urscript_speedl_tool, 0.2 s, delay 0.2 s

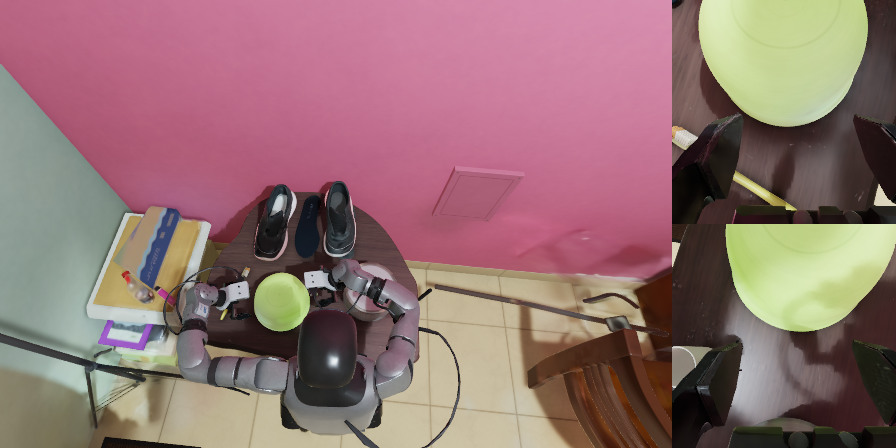R -36 1109 376, -54 84 -9, -16 0 99, 79. L -244 1113 343, 61 78 13, 20 1 -98, 79. Camera 1205, 2 87 49, 100 -2 0

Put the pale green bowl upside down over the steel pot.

speedl(in_tool([0.008, 0.011, 0.011, 0.00, 0.00, 0.00]), a=5) # right
rq_move(0) # right
speedl(in_tool([0.003, -0.006, 0.004, -0.01, -0.05, 0.04]), a=5) # left
rq_move(1) # left
